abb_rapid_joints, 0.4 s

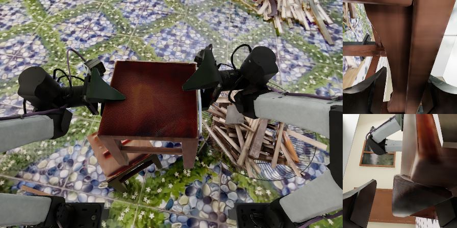R joints 18 102 53 59 -80 98, 277 -37 614, -15 99 3, 2 3 -100, 87. L joints -2 90 35 61 80 -97, 270 126 592, 13 -99 2, 3 2 100, 48. Camera 23 4 986, 47 -1 -88, 0 -100 2
T_ROB_R: MoveAbsJ [18.0,102.1,53.0,59.0,-80.2,98.0], vmax, fine, tool0;
T_ROB_R: g_MoveTo 87.0;
T_ROB_L: MoveAbsJ [-2.1,90.4,34.6,61.1,80.3,-96.9], vmax, fine, tool0;
T_ROB_L: g_MoveTo 48.2;

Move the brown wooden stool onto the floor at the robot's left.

T_ROB_R: MoveAbsJ [16.7,101.3,50.3,58.2,-80.6,97.0], vmax, fine, tool0;
T_ROB_R: g_MoveTo 86.7;
T_ROB_L: MoveAbsJ [-0.2,88.8,32.3,65.7,80.6,-99.4], vmax, fine, tool0;
T_ROB_L: g_MoveTo 3.2;
